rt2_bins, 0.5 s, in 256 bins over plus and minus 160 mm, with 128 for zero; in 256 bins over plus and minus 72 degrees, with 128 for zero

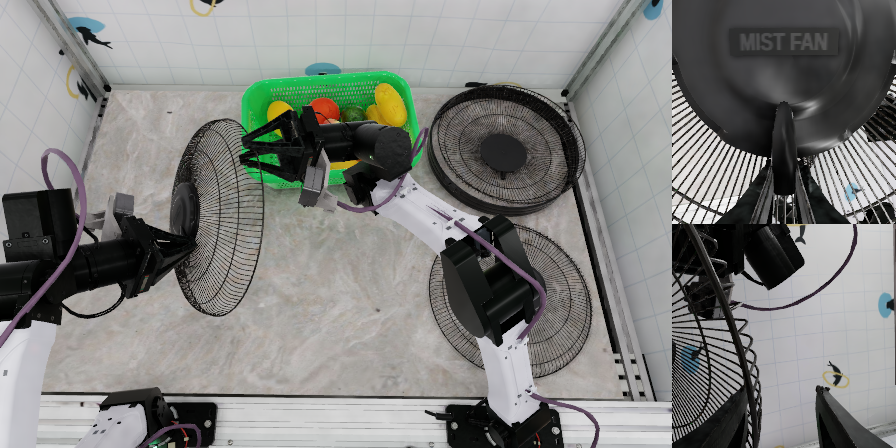R 341 114 351, -31 91 27, 9 -25 96, 35. L 237 215 258, 46 -64 -62, 40 -47 79, 12. Camera -1 -5 857, 42 0 -91, 1 -100 0

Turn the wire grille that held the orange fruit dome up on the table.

0 134 108 122 128 132 123 154 122 162 126 143 127 130 255
